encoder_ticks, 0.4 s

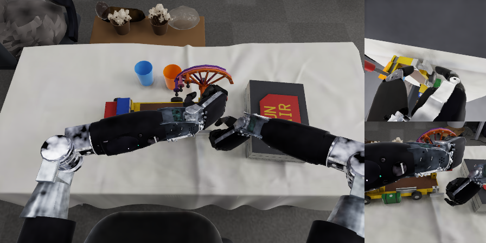R joints -81 -50 94 -82 122 -10 -47, 404 -132 44, 43 54 -72, -90 28 -33, 41, tips 28 8 145, 17 71 142, 2 26 75, -14 30 76, -32 34 79. L joints -91 20 -72 -75 -77 -8 -37, 456 -87 197, 86 0 -50, 1 -100 0, 41, tips -16 16 142, -6 80 138, 6 33 70, 22 35 69, 39 39 69. Camera 112 -23 772, 42 0 -91, -1 -100 0
1121,1484,3115,1116,3439,1931,1510,41,28,8,145,17,71,142,2,26,75,-14,30,76,-32,34,79,1013,2270,1225,1193,1171,1960,1623,41,-16,16,142,-6,80,138,6,33,70,22,35,69,39,39,69

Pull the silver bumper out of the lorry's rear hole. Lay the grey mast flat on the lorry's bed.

1084,1506,3171,1129,3412,1958,1525,38,28,9,145,17,72,142,2,26,75,-14,30,76,-32,34,79,1011,2271,1221,1193,1175,1963,1624,38,-16,16,142,-6,80,138,6,33,70,22,35,69,39,39,69
